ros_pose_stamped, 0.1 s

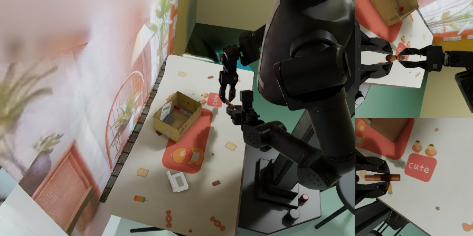R 173 -191 67, -11 26 -96, -93 -38 1, 20. L 140 -118 113, 32 -79 -53, -92 -38 1, 20. Camera 184 748 1093, 16 -59 -79, -97 -25 0
right_pose: {position: {x: 0.1730, y: -0.1914, z: 0.0674}, orientation: {x: -0.821, y: 0.553, z: 0.121, w: 0.079}}
right_gripper: {position: 0.0204}
left_pose: {position: {x: 0.1404, y: -0.1183, z: 0.1130}, orientation: {x: 0.729, y: -0.484, z: 0.399, w: 0.273}}
left_gripper: {position: 0.0202}

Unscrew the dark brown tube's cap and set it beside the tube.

right_pose: {position: {x: 0.1687, y: -0.1818, z: 0.0583}, orientation: {x: -0.826, y: 0.556, z: 0.075, w: 0.050}}
right_gripper: {position: 0.0083}
left_pose: {position: {x: 0.1395, y: -0.1134, z: 0.0939}, orientation: {x: 0.729, y: -0.486, z: 0.399, w: 0.272}}
left_gripper: {position: 0.0082}
